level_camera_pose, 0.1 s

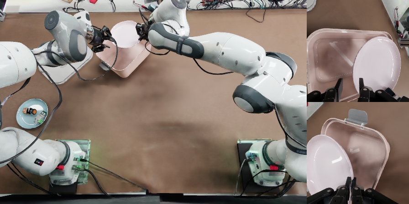R -86 839 646, -49 85 18, 80 53 -30, 3. L -245 800 591, 32 87 37, 56 -49 67, 30. Camera 1051, -2 95 32, 100 2 0
R478710412451585518580553470003 L439700398532587537556451567030

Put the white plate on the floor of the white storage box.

R478710412451585518580552470000 L442706402533588535555452568030
